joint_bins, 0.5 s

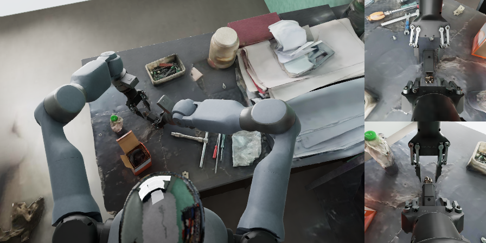R joints -148 -78 84 83 104 -23 8, 525 118 18, 26 44 -86, 86 -50 0, 59. L joints 147 67 -69 -47 -56 -29 65, 553 171 22, -22 -40 -89, -87 49 -1, 45. Camera -20 -28 1235, 41 2 -91, 8 -100 1

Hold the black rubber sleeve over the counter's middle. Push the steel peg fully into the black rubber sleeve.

135 131 131 134 132 123 129 147 120 126 128 122 127 131 132 113
